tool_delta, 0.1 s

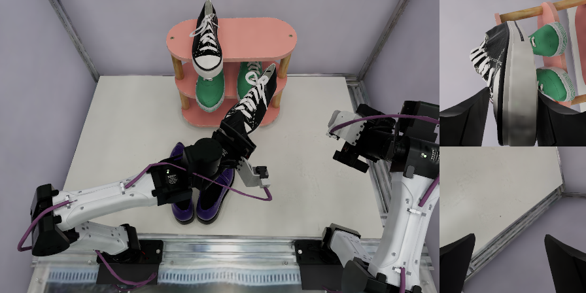R 335 628 386, -27 68 68, 42 -56 72, 88. L 33 589 415, 64 18 75, -21 98 -5, 48. Camera 947, -2 86 51, 100 2 0

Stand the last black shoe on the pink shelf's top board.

R446512497489479522501 L484437492518483487457
